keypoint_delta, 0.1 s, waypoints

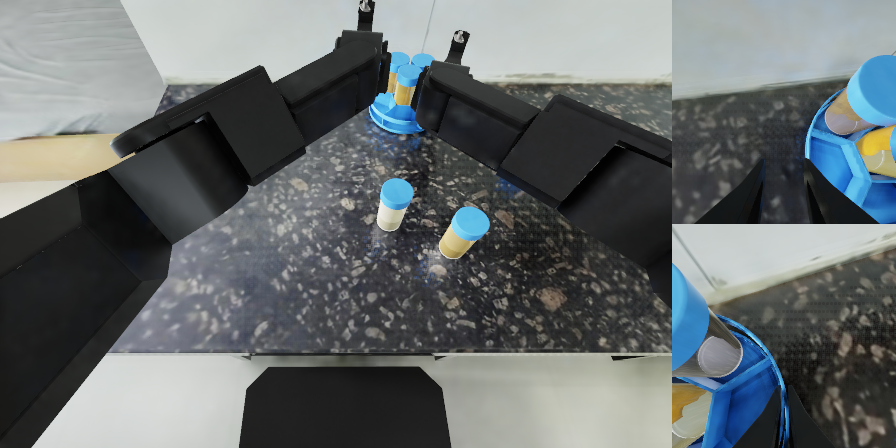R 220 423 536, 28 73 62, 93 -3 -38, 5. L 48 382 550, 7 74 66, 99 1 -12, 29. Base. Camera 458, 0 87 50, 100 0 0

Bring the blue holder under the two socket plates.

R484499497501501498492502503 L499499500505500500496500501 B500500500
